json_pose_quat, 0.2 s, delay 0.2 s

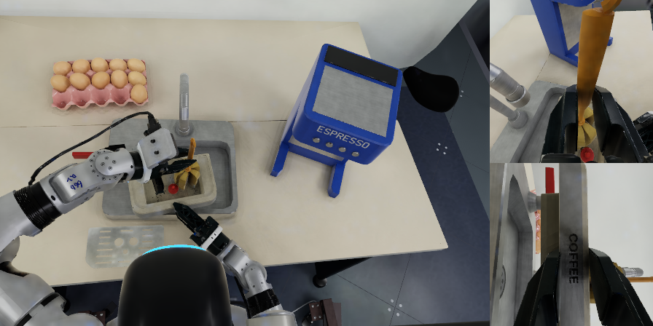R 268 7 99, 66 74 14, -16 -5 99, 21. L 318 -16 240, 34 -86 -39, -94 -31 -14, 12. Camera 5 -4 858, 43 -17 -89, -7 -99 15
{"right": {"position": [0.268, 0.007, 0.099], "rotation": [0.300, 0.209, 0.621, 0.693], "gripper": 0.021}, "left": {"position": [0.318, -0.016, 0.240], "rotation": [0.276, 0.652, -0.518, 0.481], "gripper": 0.012}}

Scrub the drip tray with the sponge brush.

{"right": {"position": [0.269, 0.006, 0.099], "rotation": [0.300, 0.207, 0.622, 0.693], "gripper": 0.000}, "left": {"position": [0.322, -0.018, 0.218], "rotation": [0.270, 0.646, -0.523, 0.486], "gripper": 0.000}}
